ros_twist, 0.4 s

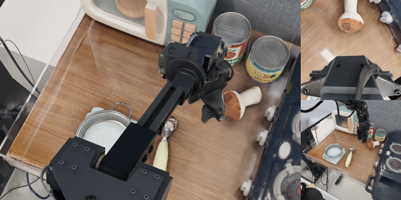R 364 -17 79, -9 -10 -99, -58 -80 14, 32. Camera 61 -58 770, 37 16 -91, 39 -92 0

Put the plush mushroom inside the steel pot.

twist: {linear: {x: 0.093, y: -0.071, z: 0.005}, angular: {x: -0.11, y: 0.09, z: -0.22}}
gripper: {position: 0.033}
